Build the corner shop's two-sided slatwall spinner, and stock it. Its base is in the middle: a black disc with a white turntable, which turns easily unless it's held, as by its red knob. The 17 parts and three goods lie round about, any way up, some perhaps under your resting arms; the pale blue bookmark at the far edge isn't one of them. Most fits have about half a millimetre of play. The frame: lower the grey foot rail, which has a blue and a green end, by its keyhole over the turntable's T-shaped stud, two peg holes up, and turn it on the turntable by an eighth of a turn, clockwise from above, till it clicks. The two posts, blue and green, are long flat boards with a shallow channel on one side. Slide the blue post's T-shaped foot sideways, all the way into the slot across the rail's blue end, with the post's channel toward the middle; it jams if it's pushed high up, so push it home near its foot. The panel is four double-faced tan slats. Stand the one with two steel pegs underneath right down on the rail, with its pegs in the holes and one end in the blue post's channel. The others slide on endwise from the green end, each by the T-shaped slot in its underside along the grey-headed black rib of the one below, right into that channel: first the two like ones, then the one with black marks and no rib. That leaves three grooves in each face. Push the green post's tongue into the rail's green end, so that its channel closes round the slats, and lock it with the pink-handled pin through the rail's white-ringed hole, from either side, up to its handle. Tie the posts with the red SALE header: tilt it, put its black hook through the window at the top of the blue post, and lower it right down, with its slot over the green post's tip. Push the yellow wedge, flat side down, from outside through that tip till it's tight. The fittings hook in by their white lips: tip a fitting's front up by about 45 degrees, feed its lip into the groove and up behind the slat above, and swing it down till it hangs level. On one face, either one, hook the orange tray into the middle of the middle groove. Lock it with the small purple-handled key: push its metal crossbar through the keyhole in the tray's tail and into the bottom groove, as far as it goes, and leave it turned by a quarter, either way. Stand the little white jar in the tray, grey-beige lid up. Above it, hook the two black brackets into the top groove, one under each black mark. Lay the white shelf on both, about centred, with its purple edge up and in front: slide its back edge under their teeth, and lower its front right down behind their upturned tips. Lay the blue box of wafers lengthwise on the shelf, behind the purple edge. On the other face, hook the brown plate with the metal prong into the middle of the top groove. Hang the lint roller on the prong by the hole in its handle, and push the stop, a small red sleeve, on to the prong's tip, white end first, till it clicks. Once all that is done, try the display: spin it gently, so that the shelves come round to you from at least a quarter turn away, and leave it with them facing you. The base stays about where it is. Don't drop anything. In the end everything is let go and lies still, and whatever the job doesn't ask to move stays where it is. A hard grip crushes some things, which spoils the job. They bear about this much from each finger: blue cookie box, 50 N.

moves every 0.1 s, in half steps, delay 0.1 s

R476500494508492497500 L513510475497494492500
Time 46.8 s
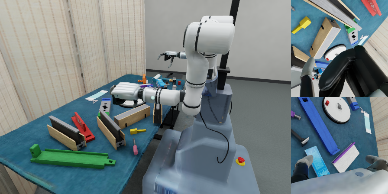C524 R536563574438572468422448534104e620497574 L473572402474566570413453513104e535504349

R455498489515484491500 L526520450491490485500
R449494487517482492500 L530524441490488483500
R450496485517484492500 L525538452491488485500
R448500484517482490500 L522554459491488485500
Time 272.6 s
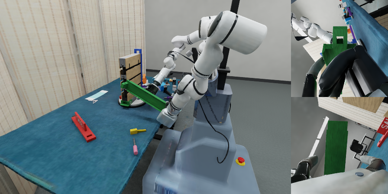C524 R492586464447465423451587495087e563525554 L524596429494495600462593503059e548501344

R497492488494500499500
R497492488494500499500
R497492486493500501500
R497492488493502501500
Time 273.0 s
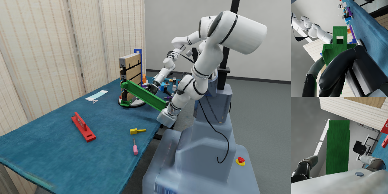C524 R492585462446462425451587491087e563527553 L524596429494495600462593503059e548501344

R499496493
hold
hold
hold
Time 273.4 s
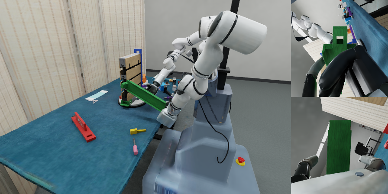C524 R491584461446460426451586489087e563529552 L524596429494495600462593503059e548501344

hold
R491492485
R482486475
R482486475
R486490483
R487492486
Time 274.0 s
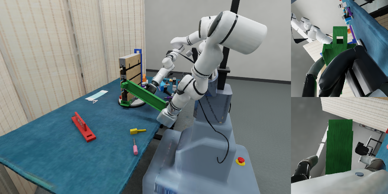C524 R489582457446459426451586489087e560527549 L524596429494495600462593503059e548501344

R488492486
R490494487
R495496491
R495496491
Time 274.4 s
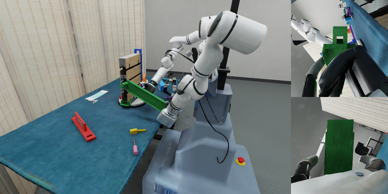C524 R487580454446459426450586489087e557526547 L524596429494495600462593503059e548501344

R491494490
R491494490
R494496493501500498460
R499498497501500498460
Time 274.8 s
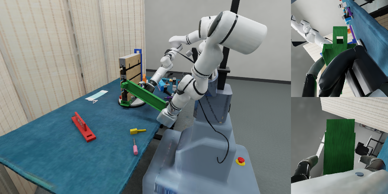C524 R485579452446460426451586489074e556525546 L524596429494495600462593503059e548501344

R499500502502500501460
R499500502500500500460
R499500502500500500460
hold
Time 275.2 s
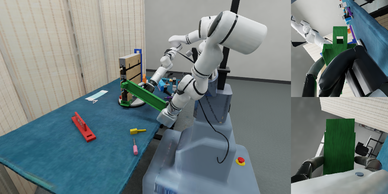C524 R485579452446460426451587489061e555524545 L524596429494495600463593503059e548501344

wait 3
L500500500500500500524
L500500500500500500524
L500500500500500500518
L500500500500500500506
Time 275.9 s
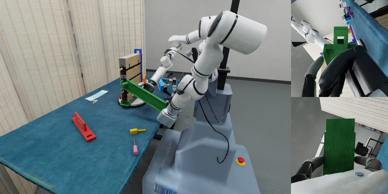C524 R485579453446460426451587489061e555524546 L524595429494495600463593503069e549501344

hold
hold
R505488504512490507490 L502500479
R507476509524482515490 L504502456
R507472514528480516490 L502506440
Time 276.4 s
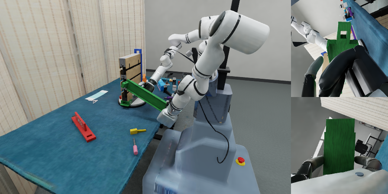C524 R486578453451463421449585492061e554520546 L524595427495494600462593504071e550500344

R509474515529478515490 L502504440
R512476518529478515490 L502502464
R512476518528478516490 L501502487
R515480520529480515490
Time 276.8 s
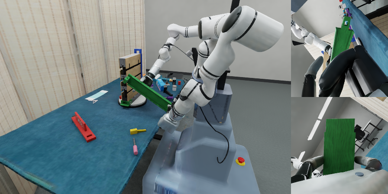C524 R488573457468476408440580500061e550504546 L524596418494495600462593503071e556499343

R515480522529480515490
R515482526528478516490
R514484528528478516490
R518488529529480515490
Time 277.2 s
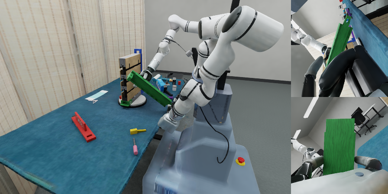C524 R491569462485493401430572505061e549490545 L524596418494494600462593503071e556499343

R520490530529478515490
R521494533528478516490
R519496537528480516490
R521502537529480515490
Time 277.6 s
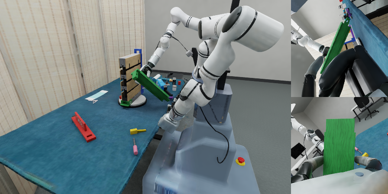C524 R495567468500512401422562507061e551479544 L524596418494494600462593503071e556499343

R520504539528480516490
R522510540528480516490
R523514543528480516490
R523518543528478516490
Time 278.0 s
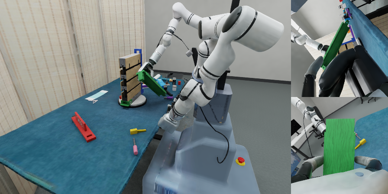C524 R501569476513533406414551506061e554472543 L524596418494495600462593503071e556499343

R523522543526480516490
R522528540526480516490
R523532543528480516490
R521536542528480516490
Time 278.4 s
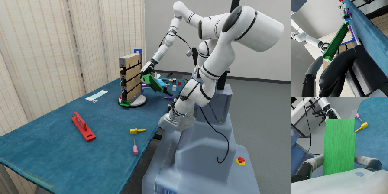C524 R506574485522553418409540501061e555470544 L525596418494495600462593503071e556499343

R523540538529480515490
R522544535529480515490
R521546533528478516490
R519550532526480516490
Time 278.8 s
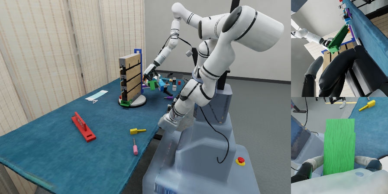C524 R511583493527571435405530494061e552472541 L525596418494495600462593503071e556499343

R520550530526480516490
R520552530528480516490
R519552528526480516490
R511532516514488508490
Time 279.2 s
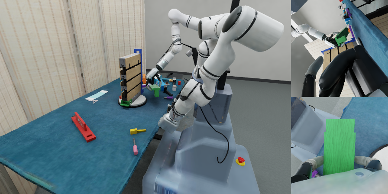C524 R515593499526585455404521484061e548480538 L525596418494495600462593503071e556499343

R505530509508494506490
R500532511510494507490
R507534509509494504490
R501520509507496505490
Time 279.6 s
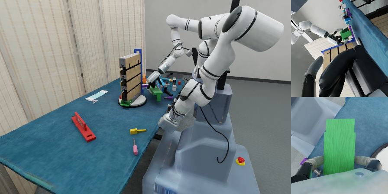C524 R516600501526590464404519479061e545487536 L525596418494495600462593503071e556499343

R498516504
R497518501
R499518502
R499516502
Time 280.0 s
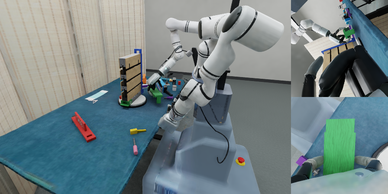C524 R517604502525591466404518478061e544492536 L525596418494495600462593503071e556499343

R497514501
R497514501
R497514501
R497508501
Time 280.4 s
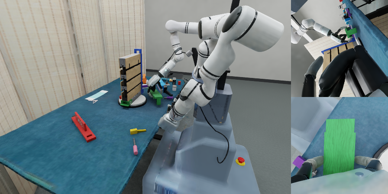C524 R517607502525591466404518478061e544494536 L525596418494495600462593503071e556499343

hold
hold
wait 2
R500506500
R499512497
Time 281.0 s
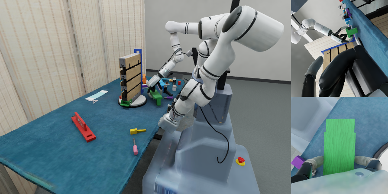C524 R516608502524591466404518478061e544496536 L525596418494495600462593503071e556499343

R502514496
R499512497
R499508497
R500502500
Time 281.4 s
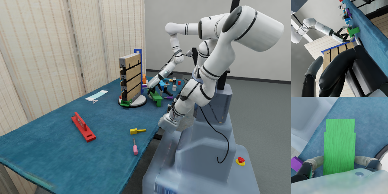C524 R516610501524591466404518478061e544498535 L525596418494495600462593503071e556499343

hold
hold
R500500500500500500524
R500500500500500500524
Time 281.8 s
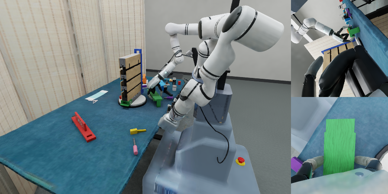C524 R516611501524591466404518478061e544498535 L525596418494495600462593503071e556499343

R500500500500500500519
R500500500500500500506
R500500500500500500505
R500500500500500500505
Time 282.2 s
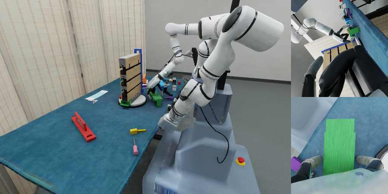C524 R516610501524591466404517478071e544497536 L525596418494495600462593503071e556499343

R493472510
R485446520
R482438521496506498500
R493444517491512496500
R500450511485522494500
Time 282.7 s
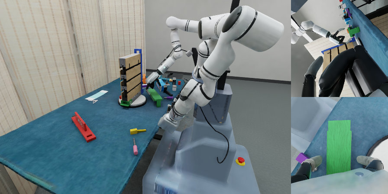C524 R514601505524590463403518481071e546488538 L525596418494495600462593503071e556499343

R500454511481530494500
R500460520479532498505
R499462528480532502505
R495464541482534507507
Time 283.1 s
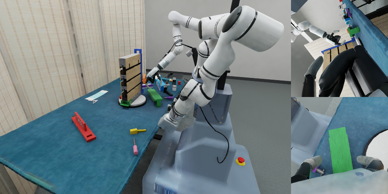C524 R514591508517583447402519499072e551481545 L525596418494495600462593503071e556499343

R494464550484534511507
R496468559490534513508
R496470564494532515507
R497480547495522511505
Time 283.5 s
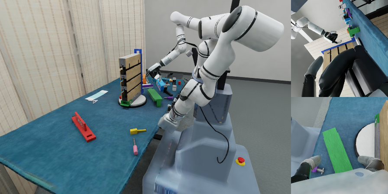C524 R513584519496578437403512521076e557481553 L525596418494495600462593503071e556499343

R501480548498520510507
R505478559497522512507
R505478565499524513505
R505478563502522512506
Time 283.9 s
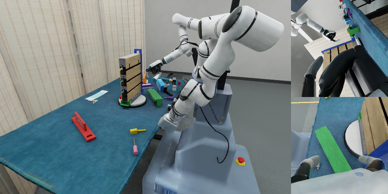C524 R513580530479575437407504536080e563483559 L525596418494495600462593503071e556499343

R505474563501522513506
R507474570501522513505
R505486544501514507500
R501482542501514507507
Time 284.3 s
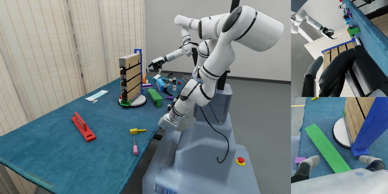C524 R514575543464573442413496550082e568484564 L525596418494495600462593503071e556499343

R499472554501520509507
R499466567502524512505
R499476543501514509500e525494513
R478460541493518510500e524474506
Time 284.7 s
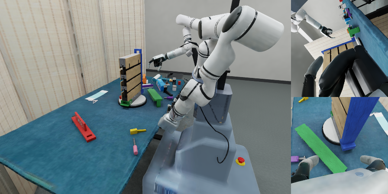C524 R514570553452571448421490560085e572482566 L525596418494495600462593503071e556499343

R454436550485526515500
R432426521478520515500
R418430482471512511500
R428446456473502508500
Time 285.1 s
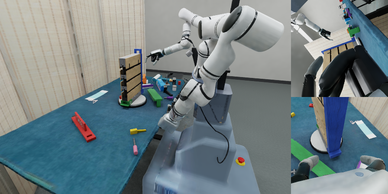C524 R504558559438559448432493573085e575474564 L525596418494495600462593503072e556499343

R444460452477498503500
R453468452478498501500
R469476467486498503500
R472480464486496503500
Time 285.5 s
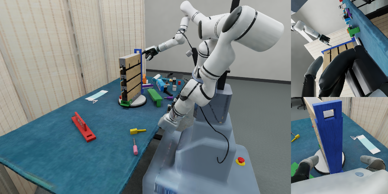C524 R493550550437548439432503573085e574466560 L525596418494495600462593503072e556499343

R470478454482496501500
R469474450484494502500
R476480459487494501500
R473484477489496500500
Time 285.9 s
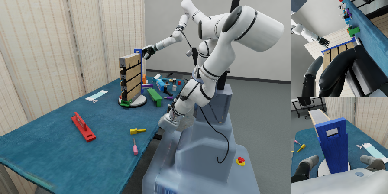C524 R488546542439540432429510570085e574464558 L525596418494495600462593503072e556499343

R464486489489498500500
R469490502
R477496508
R477500512
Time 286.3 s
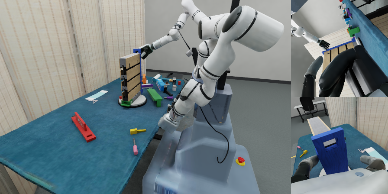C524 R482544540440537429428514568085e573463556 L525596418494495600462593503072e556499343

R475500513
R468500514
R461500514
R452500514
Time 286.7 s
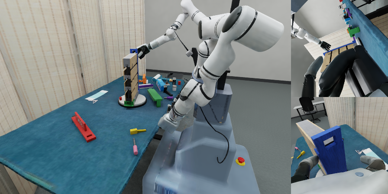C524 R476544543439536429428514568086e572464556 L525596418494495600462593503072e556499343

R444502513
R440500507
R438500502
R438500493
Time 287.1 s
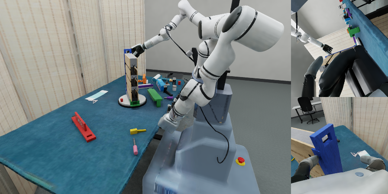C524 R465544546439537429429514569086e566467554 L525596418494495600462593503072e556499343

R440502487
R443502480
R445502476
R450500470
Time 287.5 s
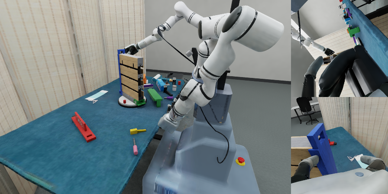C524 R453544544439536429429514569086e558470548 L525596418494495600462593503072e556499343

R455500468
R460500466
R465502465
R469502465
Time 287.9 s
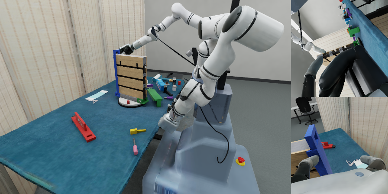C524 R444543538439536429429514569086e552472540 L525596418494495600462593503072e556499343

R475502467
R485500478
R489500480
R489500480
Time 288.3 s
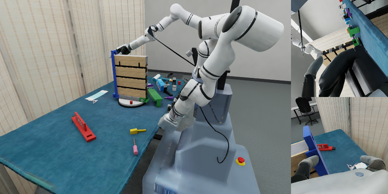C524 R439544533439536429429514569086e548473534 L525596418494495600462593503072e556499343

R489500476
R491502481
R492502483
R495502482
